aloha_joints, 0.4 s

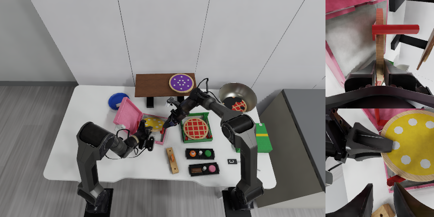R joints 24 124 -90 51 67 -54, 321 13 136, -23 68 -70, 75 -33 -57, 23. L joints -29 109 -25 8 -52 77, 324 94 80, 70 -52 -50, 51 -13 85, 10. Camera -131 37 982, 54 -1 -84, -1 -100 0
[-0.506, 1.905, -0.433, 0.138, -0.901, 1.336, 0.10, 0.411, 2.168, -1.575, 0.883, 1.172, -0.944, 0.23]

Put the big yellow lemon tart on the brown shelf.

[-0.505, 1.802, -0.438, 0.132, -0.805, 1.337, 0.00, 0.382, 2.148, -1.601, 0.847, 1.197, -0.926, 0.23]
